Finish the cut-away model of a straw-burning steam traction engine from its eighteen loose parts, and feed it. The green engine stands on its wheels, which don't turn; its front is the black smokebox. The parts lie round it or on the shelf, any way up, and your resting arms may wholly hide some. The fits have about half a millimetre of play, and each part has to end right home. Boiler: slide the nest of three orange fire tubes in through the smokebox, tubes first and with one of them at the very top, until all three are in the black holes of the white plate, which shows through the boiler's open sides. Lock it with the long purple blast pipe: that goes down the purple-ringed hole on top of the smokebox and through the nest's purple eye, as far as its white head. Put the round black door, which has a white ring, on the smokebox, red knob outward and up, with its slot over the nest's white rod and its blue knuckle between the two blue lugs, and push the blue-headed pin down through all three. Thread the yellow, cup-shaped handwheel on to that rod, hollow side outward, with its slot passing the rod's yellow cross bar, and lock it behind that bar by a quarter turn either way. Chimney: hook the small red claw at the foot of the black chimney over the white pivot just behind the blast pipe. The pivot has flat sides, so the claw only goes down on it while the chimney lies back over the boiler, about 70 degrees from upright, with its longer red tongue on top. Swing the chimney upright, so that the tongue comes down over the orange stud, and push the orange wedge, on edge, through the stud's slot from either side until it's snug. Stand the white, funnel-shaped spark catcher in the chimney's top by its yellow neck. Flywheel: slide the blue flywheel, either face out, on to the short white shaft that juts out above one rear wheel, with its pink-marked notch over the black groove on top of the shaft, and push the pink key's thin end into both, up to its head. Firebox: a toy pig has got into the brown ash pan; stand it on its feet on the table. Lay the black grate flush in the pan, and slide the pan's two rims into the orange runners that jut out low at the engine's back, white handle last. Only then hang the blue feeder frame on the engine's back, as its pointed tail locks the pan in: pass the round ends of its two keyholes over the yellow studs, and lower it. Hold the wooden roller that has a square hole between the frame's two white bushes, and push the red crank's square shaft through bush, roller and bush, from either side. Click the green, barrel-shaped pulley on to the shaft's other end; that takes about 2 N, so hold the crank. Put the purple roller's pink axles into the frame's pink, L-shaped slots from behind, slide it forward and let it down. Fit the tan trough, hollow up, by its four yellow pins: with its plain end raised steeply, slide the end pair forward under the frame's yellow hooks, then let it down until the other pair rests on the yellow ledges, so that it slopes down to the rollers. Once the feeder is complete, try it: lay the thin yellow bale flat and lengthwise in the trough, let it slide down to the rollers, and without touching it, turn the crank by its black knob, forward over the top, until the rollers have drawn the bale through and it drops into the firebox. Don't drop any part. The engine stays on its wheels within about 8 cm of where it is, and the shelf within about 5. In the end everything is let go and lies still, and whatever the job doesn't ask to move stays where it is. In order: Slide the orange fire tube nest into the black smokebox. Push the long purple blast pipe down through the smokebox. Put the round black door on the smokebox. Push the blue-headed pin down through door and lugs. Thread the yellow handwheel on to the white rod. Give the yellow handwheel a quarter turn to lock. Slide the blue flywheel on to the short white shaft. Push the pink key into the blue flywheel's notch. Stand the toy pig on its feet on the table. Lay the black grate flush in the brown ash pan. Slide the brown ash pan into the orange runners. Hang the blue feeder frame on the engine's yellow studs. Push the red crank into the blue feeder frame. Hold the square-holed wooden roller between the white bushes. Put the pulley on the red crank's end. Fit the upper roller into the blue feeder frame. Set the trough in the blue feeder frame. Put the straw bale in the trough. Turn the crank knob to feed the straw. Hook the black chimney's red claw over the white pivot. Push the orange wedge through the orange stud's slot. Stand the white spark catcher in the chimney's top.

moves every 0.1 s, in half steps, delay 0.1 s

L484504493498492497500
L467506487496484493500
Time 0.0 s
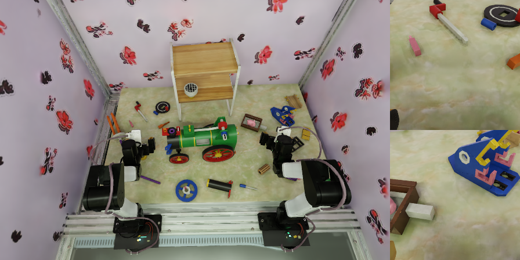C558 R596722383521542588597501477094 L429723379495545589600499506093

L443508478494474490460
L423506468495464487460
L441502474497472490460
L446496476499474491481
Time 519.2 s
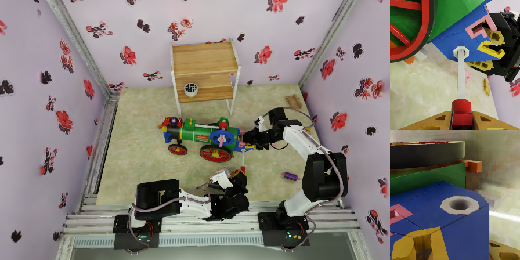C558 R552711364432572512571569488030 L544707332537519591560421492014

L502500508
L502500508
L502500503
hold
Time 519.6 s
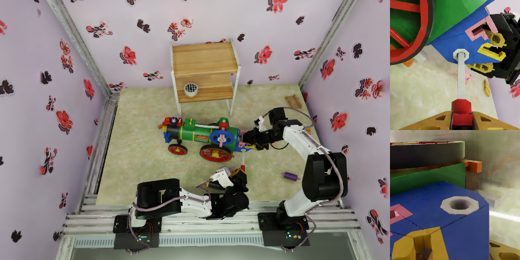C558 R552711364432572512571569488030 L544707333537519591560421492014

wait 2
L503500505
L504500511501496502490
L504500511
L504500514
L503500517501500502490
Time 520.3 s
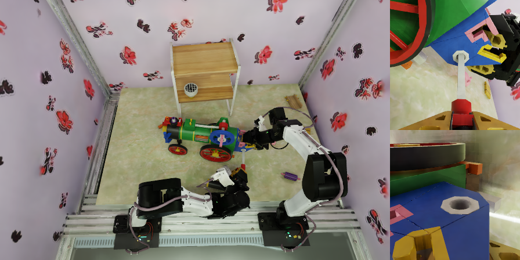C558 R552711365432572513571569489030 L545707334536519592560421493014

R501502497 L503500517
R500502496 L500500500
R500502496 L500500500
R499502494
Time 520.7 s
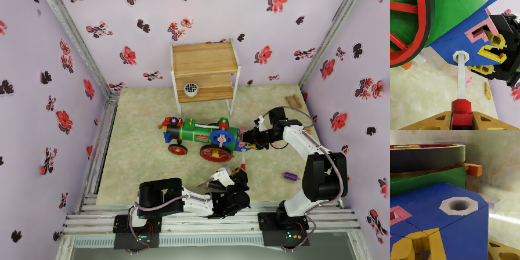C558 R552711365432572513572569489030 L545707334535519592561421493014

R500502496
R504502500500500500514 L501504497
R506502503500502500507 L500508493500502500490
R511498496497500499506 L500508493
R516494491495500499500 L499506494
R522486490 L500506496
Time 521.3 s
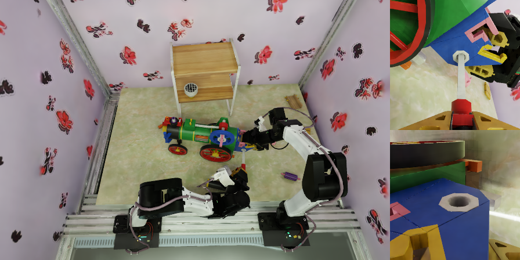C558 R552711364432572512571569488037 L545707334536518592560421493014

R530476487 L498506497
R538464478495496499500 L499506494
R542454468493494500500 L499506494
R532458476497494499500 L498506497
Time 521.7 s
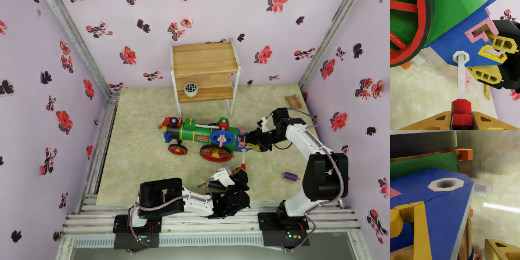C558 R556709361432573507571568483037 L545707334536518592560421493014

R531458489504496500500 L496506498
R531458501511496498500 L496506498
R535456512515498498500 L496508498
R532458516518498499500 L496506498
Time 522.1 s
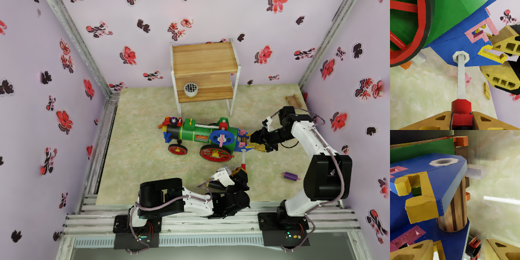C558 R560704360432573506571568482037 L545707334536518592560420492014

R527464514517498497500 L497506499
R523468512515498498500 L499506498
R520470511515498498500 L499504498
R522470513515500498500 L499504498
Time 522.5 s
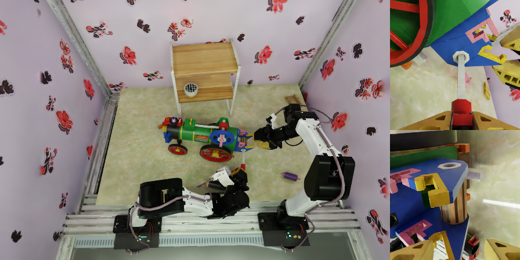C558 R563701361432573508571569484037 L545708334536518592560420492014

R522470513517500497500 L499504498
R523470515517500497500 L499504498
R519474512514500496500 L499504498
R513478511512498497500 L499504498
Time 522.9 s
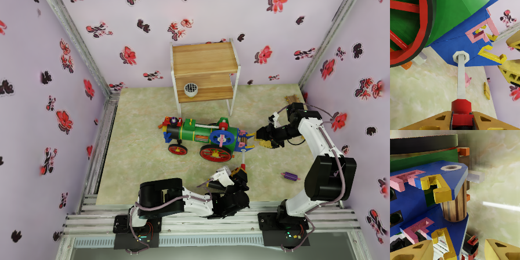C558 R565699361432572510571569485037 L545708334536518592560420492014

R512482509512498497500 L499504498
R511484510512498497500 L499504498
R511484510512500497500 L499504498
R511484510512500497500 L499504498
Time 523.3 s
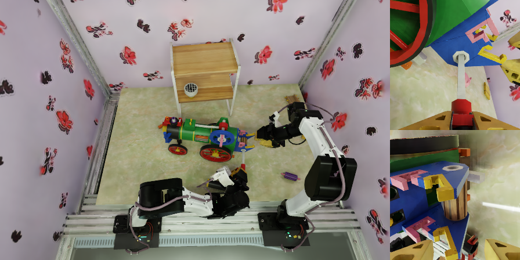C558 R565699361432572510571569485037 L545708334536518592560420492014

R510486508511500498500 L499504498
R507488508508500498500 L499504498
R503494505 L499504498
L499504498
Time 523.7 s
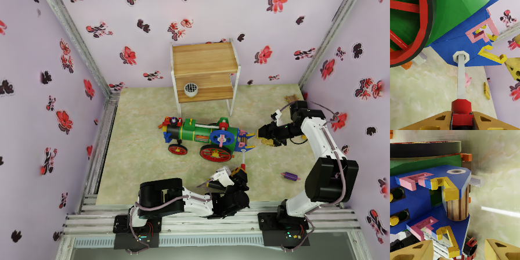C558 R566697362432572513571569488037 L545708334536518592560420492014

L499504498
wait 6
L499500503
L499496505
L499496505
L499496505
L499494505
L499494505
L499494505
L499494505
L499494505
L499494505
L499494505
L499496503
L499496503
L500496500
L500496500
L500496500
L500496500
L500496500
L500496500
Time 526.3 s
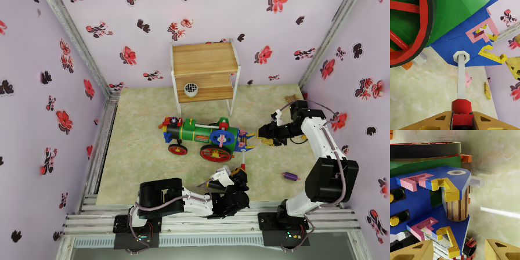C558 R566697362432573513572569488037 L545708334536518592560421492013

hold
hold
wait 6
L499502498502504499490
L498506497503506501490
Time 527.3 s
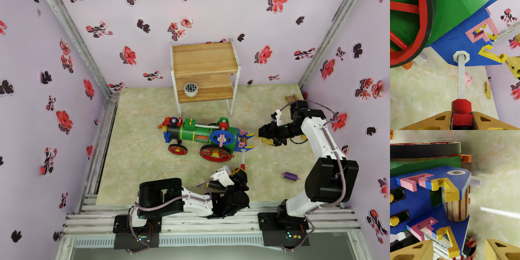C558 R566697362432573513572569488037 L544708334536519591561421492013

L499506498503506501490
L500504500
L502504499
L502504499
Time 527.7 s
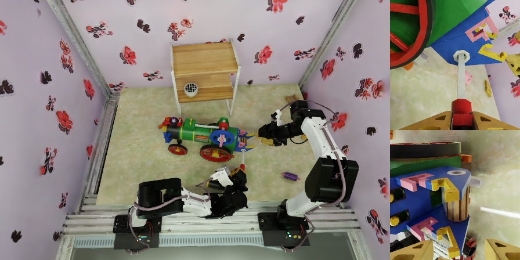C558 R566697362432573513572569488037 L544708334538518591562422490013

L502504499
L502504499
hold
hold
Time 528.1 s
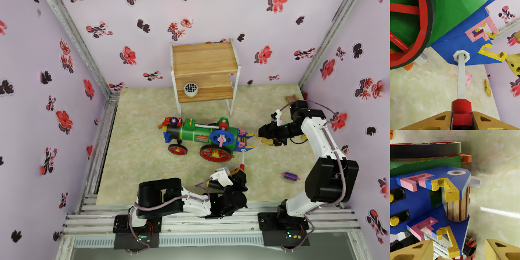C558 R566697362432573513572569488037 L544708334538518591561422490013

hold
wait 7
L504502507
L505502513502496499490
L507502512
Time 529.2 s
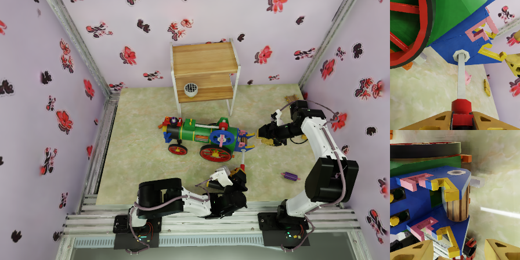C558 R566697362432573513572569488037 L544708334538517591561421490013

L509502516
L508500518
L507500517
L508500518
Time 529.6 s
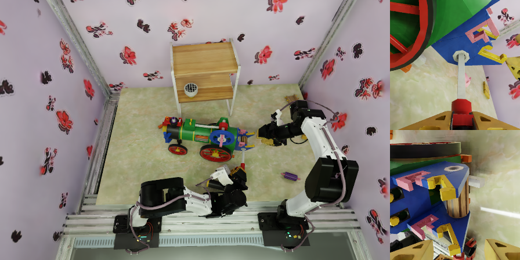C558 R566697362432573513572569488037 L544708335538516591560421490013

L509500523
L509498523
L500500500500500500490
L500500500
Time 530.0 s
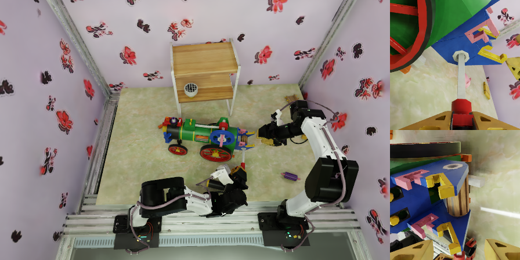C558 R566697362432573513572569488037 L545708336538516591560421489013

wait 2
L500500496
L501500490
L500500488
L499498487
L497498483
L497498483
L498498485
L497498488
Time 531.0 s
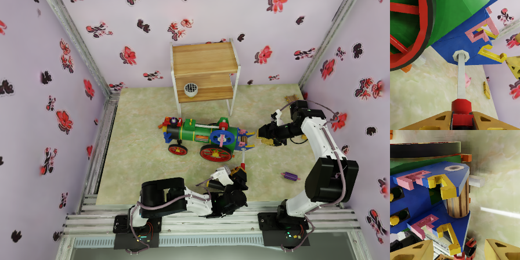C558 R566697362432573513572569488037 L545708335537516591560421489013

L498498489
L498498489
L498498489
L498498492
L499498494
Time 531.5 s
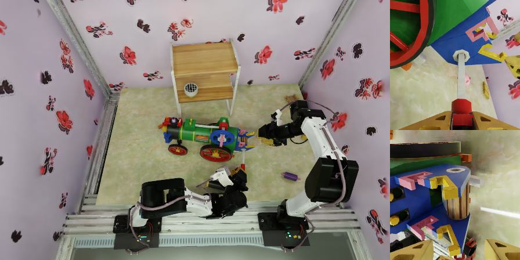C558 R566697362432573513572569488037 L545708334537516592560420490013

hold
hold
hold
hold
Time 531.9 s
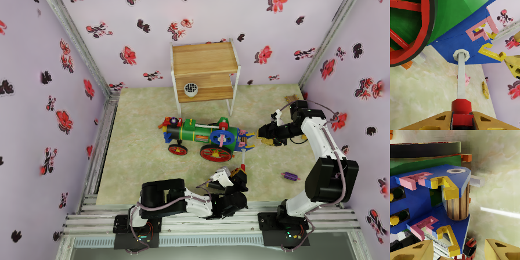C558 R566697362432573513572569488037 L544708334537516592559420490013

hold
hold
hold
hold
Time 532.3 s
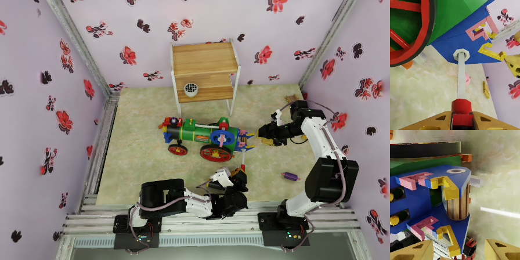C558 R566697362432573513572569488037 L544708333537516591560421490013

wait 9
L501496502
L501494502
L501494502
L501496502
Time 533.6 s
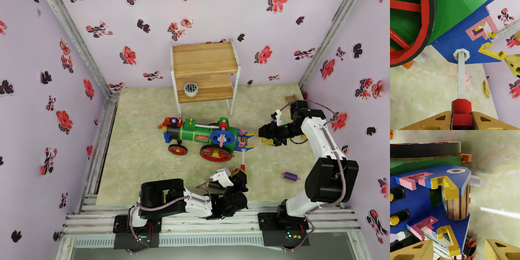C558 R566697362432573513572569488037 L544708333537517591561421490013

L501496502
L501496502
L501496502
L501496502
L501496502
L501496502
L501496502
L501496502
L501496502
L501496502
L501496502
L501496502
L501496502
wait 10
L500498504
L500500507
L501500509
L503498510
L503500512
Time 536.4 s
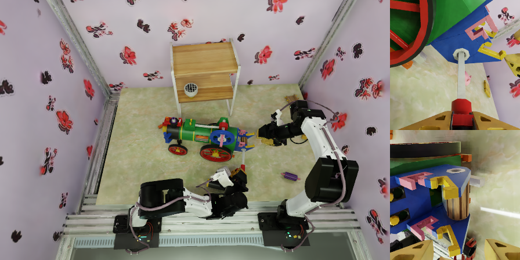C558 R566697362432573513572569488037 L544708334537517591561421490013

L503500512
L503500512
L503498512
L504498514
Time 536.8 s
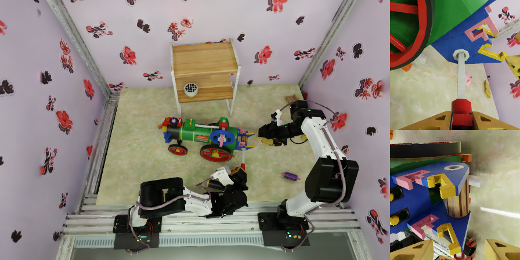C558 R566697362432573513572569488037 L545708335538517591561421490014

L504500514
L504500514
L503500517
L505500520
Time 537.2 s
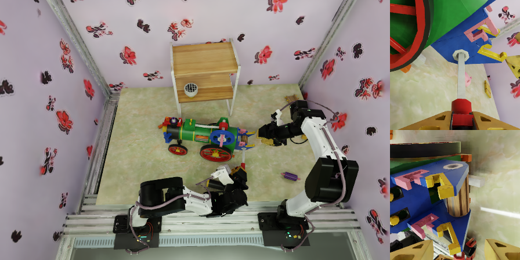C558 R566697362432573513572569488037 L545708335538517591561422489014

L500500500500500500490
hold
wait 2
R498502508502498499470 L500500496
R497500518503498501470 L500502488
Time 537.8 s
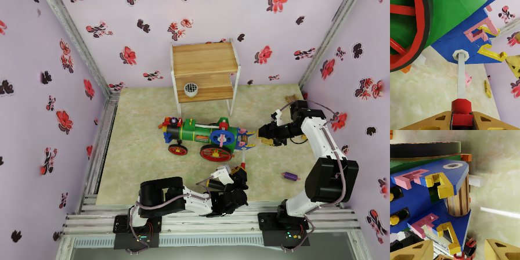C558 R566697362432573513572569488022 L545708336538517591562422489013

R496502525502498499485 L499502487
R499502533 L496502486
R498502532 L499502487
R498506532 L497502488
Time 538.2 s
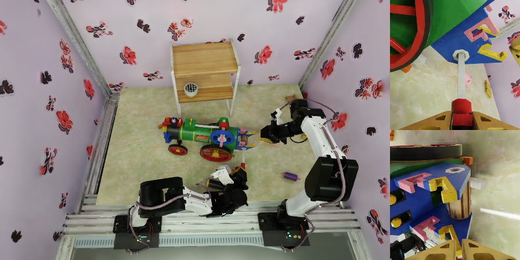C558 R566697365433573514572569489003 L545708335538518591562422489014

R496506528 L498502489
R497506530 L498502489
R495510531 L498502489
R494512529 L498502489
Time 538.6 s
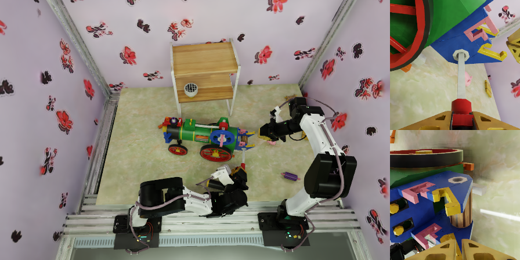C558 R566697367432573513572569490003 L545708335538517591562422489013

R491512528 L498502492
R494510525 L497502495
R497508523 L499504498
R499506519 L497504499
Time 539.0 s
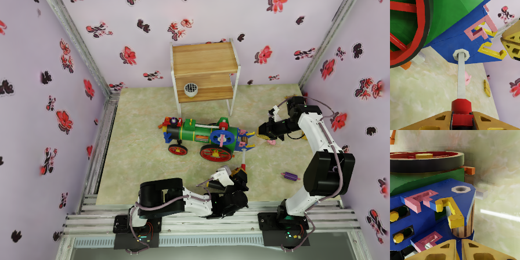C558 R565698368432572513572569490003 L545708334538517591561422490013

R499506519 L497504499
R498506517 L497504499
R500506516 L497504499
R500506512 L497504499
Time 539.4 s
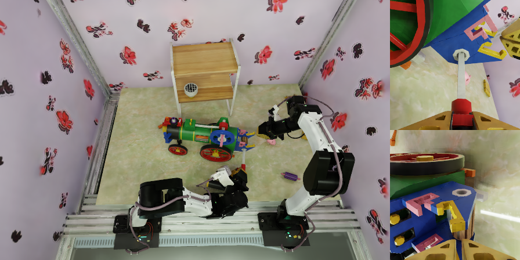C558 R564698369432572513572569490003 L545708334538517591561421490014

R500504507 L497504499
R500502504
hold
hold
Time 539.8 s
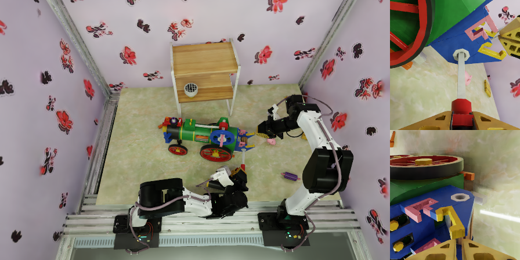C558 R564698370433573513572569489003 L544708334538517591561422490013

hold
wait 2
R500502500500500500496
R498502501
R498502501
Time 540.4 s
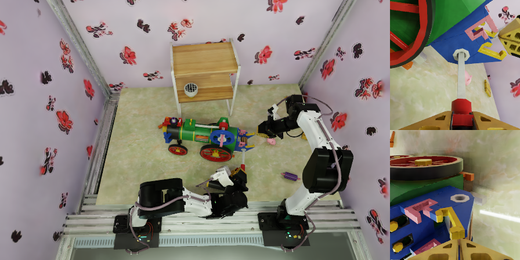C558 R565698370433573513572568489000 L544708334538517591561422490013

R497504502
R497504502
R497506502
R497506502
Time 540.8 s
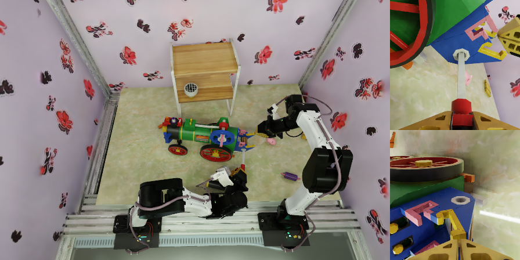C558 R564699371433573513572568490000 L544708334538517591561422490013

R497506499
R496506498
R496506498
R496508498
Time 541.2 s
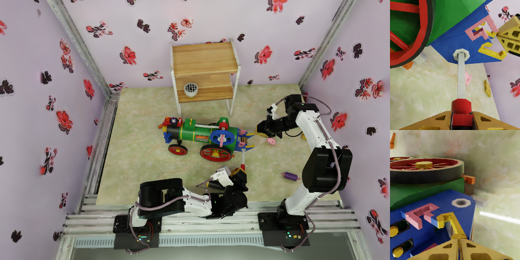C558 R564699372433573514572568490000 L544708334538517591561422490013

R495510496
R497510495
R497510495
R499510494
